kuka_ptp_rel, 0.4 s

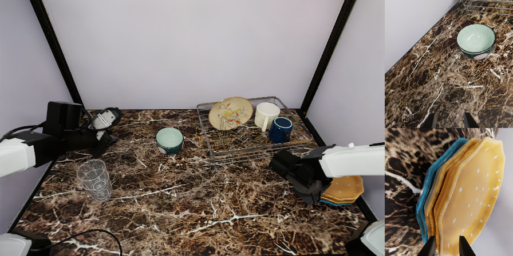R joints 37 82 36 -47 46 3, 223 -389 69, 39 -61 -69, 39 -57 72, 26. L joints -17 66 43 -12 8 32, 335 272 192, 72 -37 -58, -64 -69 -35, 31. Camera -179 20 667, 76 -1 -65, -1 -100 0

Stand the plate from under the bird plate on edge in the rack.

R: PTP_REL {A1 -2.50, A2 0.28, A3 -1.35, A4 4.37, A5 0.36, A6 -2.28}
R: GRIP(26.4)
L: GRIP(32.1)
